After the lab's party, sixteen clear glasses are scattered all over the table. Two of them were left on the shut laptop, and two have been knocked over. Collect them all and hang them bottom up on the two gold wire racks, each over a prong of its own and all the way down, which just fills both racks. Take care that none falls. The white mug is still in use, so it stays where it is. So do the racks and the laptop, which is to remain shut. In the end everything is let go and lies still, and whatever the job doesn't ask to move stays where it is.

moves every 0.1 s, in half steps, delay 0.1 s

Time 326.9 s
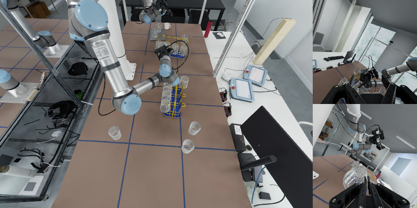C555 R522652498504505600582442500006 L522610526532516407420452464088

R538306536533464394495
R531304532534464390495
R525308527534466390495
R519326522531468398495
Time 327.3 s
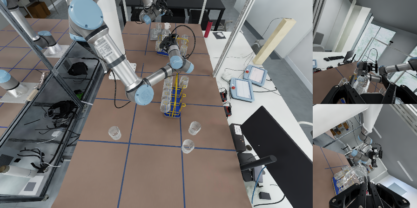C555 R527629503488493599549413500006 L522610526532516407420452464088

R513350515525472411495
R507380510520478427495
R505414506514484445495
R502444504510490465495
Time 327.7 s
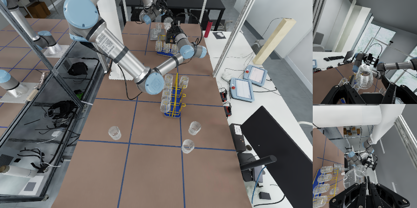C555 R529610505472489596514401493006 L522610526532516407420452464088

R500468503506494479495
R500482503503498490495
R500490503
R502494501
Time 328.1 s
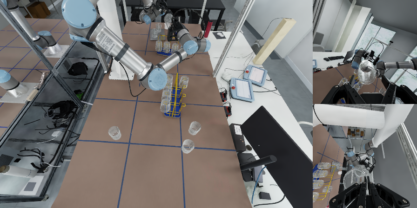C555 R529605505468490594503401490006 L522610526532516407420452464088

R502496501
R502496501
hold
hold
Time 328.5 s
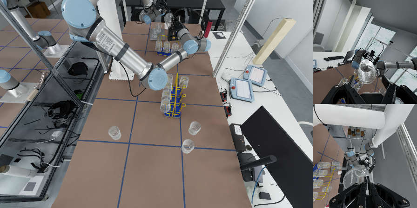C555 R529605505468490594502401490006 L522610526532516407420452464088

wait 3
R494498511 L503502490
R490494520 L506504479
R485492526 L508506470
R480492533 L507506465
R484494528 L505506471
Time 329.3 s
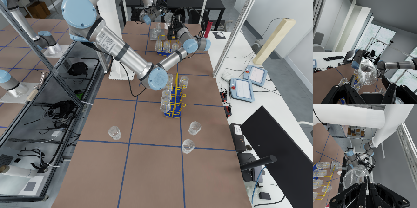C555 R529604507469490594502401490006 L523610524532516407420452464088

R488496519 L503504480
R491498511 L501502488
R495500506 L500500493500502500493
R496500505 L499500494500502500493
